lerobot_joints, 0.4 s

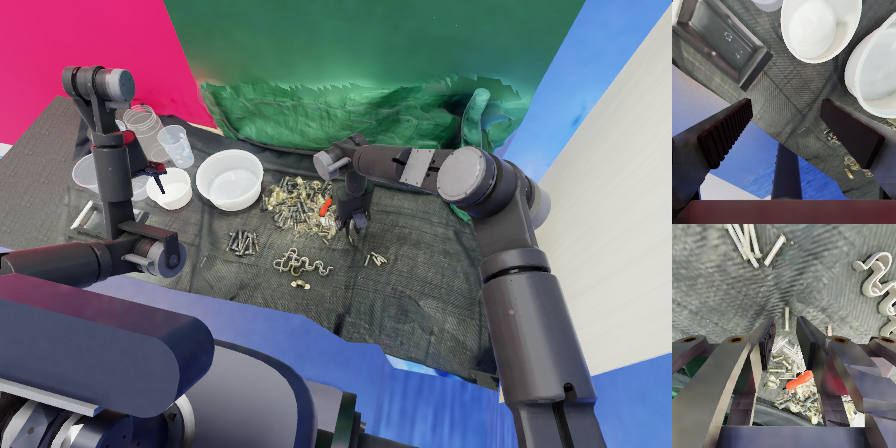R joints 0 104 125 50 132 -51 13, 542 -87 52, 0 0 -100, -58 81 0, 24. L joints -130 -104 88 -102 22 145 -32, 456 426 163, -6 1 -100, 67 -74 -5, 73. Camera 27 -162 965, 50 11 -86, 23 -97 0
{"right_j1.pos": -0.1, "right_j2.pos": 104.4, "right_j3.pos": 125.5, "right_j4.pos": 50.2, "right_j5.pos": 131.9, "right_j6.pos": -51.0, "right_j7.pos": 13.4, "right_grip.pos": 32, "left_j1.pos": -130.3, "left_j2.pos": -104.0, "left_j3.pos": 87.5, "left_j4.pos": -102.1, "left_j5.pos": 22.0, "left_j6.pos": 144.9, "left_j7.pos": -32.3, "left_grip.pos": 98}

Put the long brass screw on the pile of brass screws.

{"right_j1.pos": -2.4, "right_j2.pos": 104.8, "right_j3.pos": 124.4, "right_j4.pos": 49.6, "right_j5.pos": 131.3, "right_j6.pos": -49.1, "right_j7.pos": 13.7, "right_grip.pos": 35, "left_j1.pos": -130.3, "left_j2.pos": -104.0, "left_j3.pos": 87.5, "left_j4.pos": -102.1, "left_j5.pos": 22.0, "left_j6.pos": 144.9, "left_j7.pos": -32.3, "left_grip.pos": 98}
